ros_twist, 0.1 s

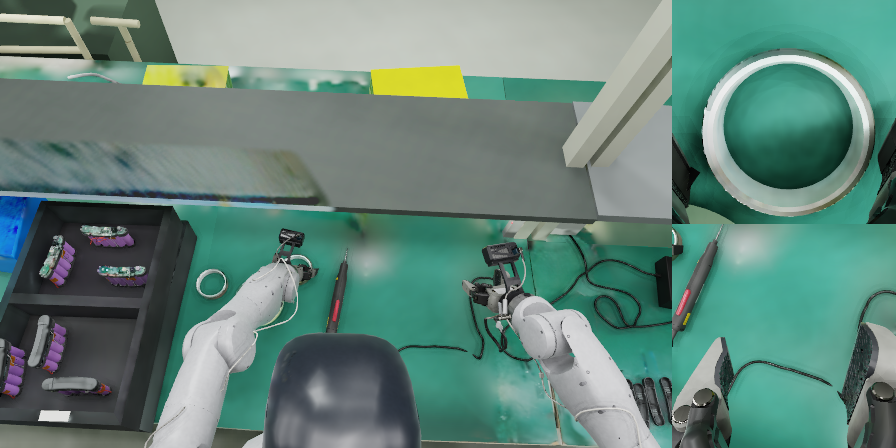R 455 -311 353, 66 31 -69, 28 -95 -17, 71. L 613 135 13, 55 -9 -83, -17 -98 -1, 113. Camera 42 -7 1376, 47 2 -88, 5 -100 0

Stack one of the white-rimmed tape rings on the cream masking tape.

right_twist: {linear: {x: 0.000, y: 0.000, z: 0.000}, angular: {x: 0.00, y: 0.00, z: 0.00}}
right_gripper: {position: 0.072}
left_twist: {linear: {x: -0.007, y: -0.003, z: -0.003}, angular: {x: 0.00, y: 0.00, z: 0.00}}
left_gripper: {position: 0.114}
